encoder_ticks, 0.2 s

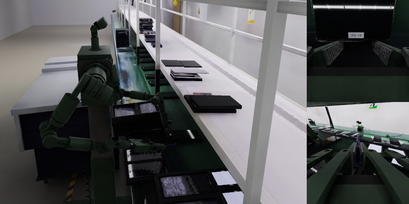R joints 55 -93 68 101 -55 3 -142, 352 -223 239, 86 40 -31, 42 -91 1, 9. L joints -101 -95 118 -76 5 79 -29, 491 313 29, 20 -1 -98, -1 -100 1, 73. Camera 78 -1768 1087, 13 93 -34, 99 -14 0
2675,987,2822,3193,1423,2087,427,9,895,962,3391,1180,2101,2946,1719,73

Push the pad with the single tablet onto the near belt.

2643,822,2978,3100,1429,2231,309,0,868,960,3390,1220,2101,2911,1717,74
